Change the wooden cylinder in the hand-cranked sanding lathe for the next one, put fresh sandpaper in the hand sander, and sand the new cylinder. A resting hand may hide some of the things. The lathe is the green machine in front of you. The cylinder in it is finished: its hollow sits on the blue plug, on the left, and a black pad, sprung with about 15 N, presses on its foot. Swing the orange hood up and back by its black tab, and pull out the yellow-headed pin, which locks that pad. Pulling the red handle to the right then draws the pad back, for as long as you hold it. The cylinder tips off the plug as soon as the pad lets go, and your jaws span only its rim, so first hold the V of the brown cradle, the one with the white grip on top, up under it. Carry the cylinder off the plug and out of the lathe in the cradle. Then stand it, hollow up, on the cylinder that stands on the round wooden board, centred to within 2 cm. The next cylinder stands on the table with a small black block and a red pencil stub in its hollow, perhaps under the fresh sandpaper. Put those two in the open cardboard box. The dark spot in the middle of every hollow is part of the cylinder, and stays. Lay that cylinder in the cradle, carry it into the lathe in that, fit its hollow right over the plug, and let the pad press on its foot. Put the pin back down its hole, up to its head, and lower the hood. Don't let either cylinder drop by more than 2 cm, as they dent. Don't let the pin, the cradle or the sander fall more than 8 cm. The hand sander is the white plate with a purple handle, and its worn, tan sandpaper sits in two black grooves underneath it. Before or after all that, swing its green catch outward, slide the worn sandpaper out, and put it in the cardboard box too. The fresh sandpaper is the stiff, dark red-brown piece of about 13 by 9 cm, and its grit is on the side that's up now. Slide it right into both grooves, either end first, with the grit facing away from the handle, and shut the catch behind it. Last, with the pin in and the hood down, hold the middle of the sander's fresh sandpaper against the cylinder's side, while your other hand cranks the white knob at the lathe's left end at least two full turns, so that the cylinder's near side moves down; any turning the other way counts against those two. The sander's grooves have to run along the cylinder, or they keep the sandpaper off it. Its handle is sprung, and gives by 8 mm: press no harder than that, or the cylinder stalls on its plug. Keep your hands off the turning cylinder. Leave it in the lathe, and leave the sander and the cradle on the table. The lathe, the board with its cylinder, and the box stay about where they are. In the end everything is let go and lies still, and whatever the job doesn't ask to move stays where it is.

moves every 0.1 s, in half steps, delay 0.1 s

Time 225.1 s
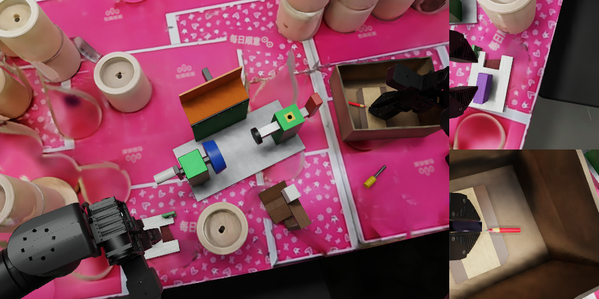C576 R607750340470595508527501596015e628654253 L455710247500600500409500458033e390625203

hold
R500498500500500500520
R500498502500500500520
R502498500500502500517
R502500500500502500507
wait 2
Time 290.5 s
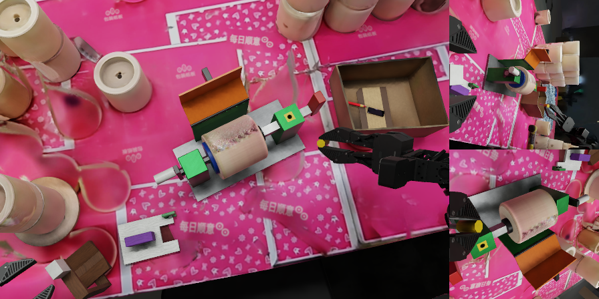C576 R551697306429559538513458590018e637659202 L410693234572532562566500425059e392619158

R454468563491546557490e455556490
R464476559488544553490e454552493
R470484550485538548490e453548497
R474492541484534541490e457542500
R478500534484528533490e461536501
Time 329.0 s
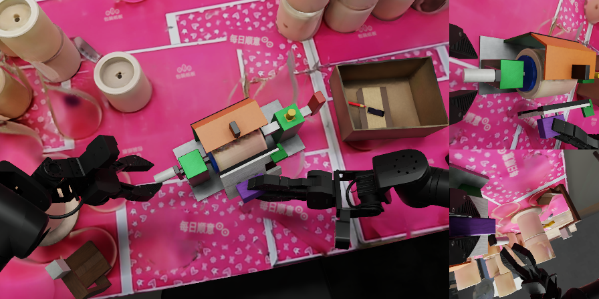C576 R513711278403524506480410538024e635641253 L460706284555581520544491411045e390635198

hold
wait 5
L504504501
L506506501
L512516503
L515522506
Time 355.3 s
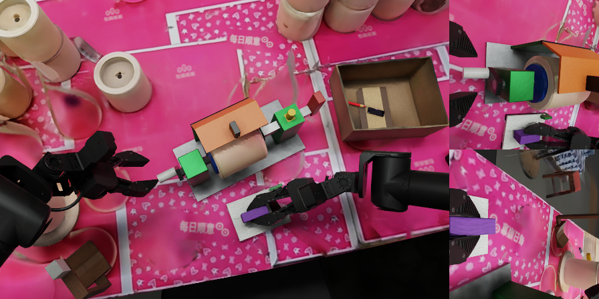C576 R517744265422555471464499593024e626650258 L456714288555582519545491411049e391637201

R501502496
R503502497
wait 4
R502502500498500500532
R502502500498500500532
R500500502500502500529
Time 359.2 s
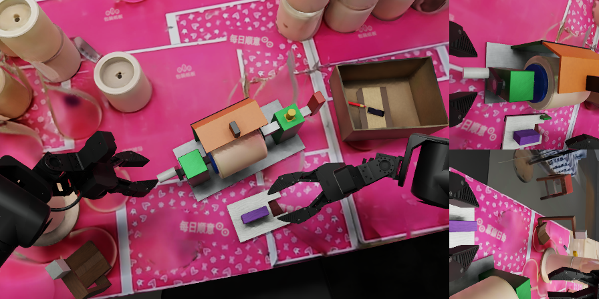C576 R528715268422555470465500594054e641631249 L456714288555582519545491411049e391637201

done
